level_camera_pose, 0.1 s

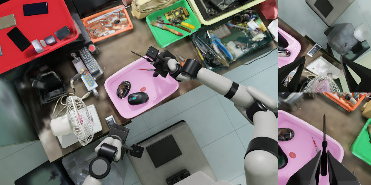R 62 1026 274, -53 79 29, 47 -1 88, 15. L -92 959 -75, 2 100 -2, -33 -2 -94, 89. Camera 1102, 0 99 13, 100 0 0
R515757318447579529547499588015 L477740231502600498467498406089

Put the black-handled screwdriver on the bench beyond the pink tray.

R513757326451580535558500582000 L477740231502600498467498406090
